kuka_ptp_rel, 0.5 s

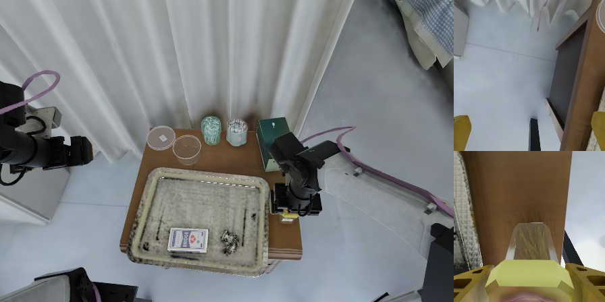R joints 33 97 65 -59 0 30, 241 -153 62, -1 0 -100, 5 -100 0, 53. L joints 16 71 67 -62 0 0, 270 387 195, 40 11 -91, 26 -96 -1, 93. Camera 5 -13 697, 53 5 -85, 9 -100 0

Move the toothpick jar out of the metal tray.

R: PTP_REL {A1 0.06, A2 0.27, A3 -0.40, A4 0.72, A5 0.00, A6 0.07}
R: GRIP(78.2)
L: GRIP(94.1)
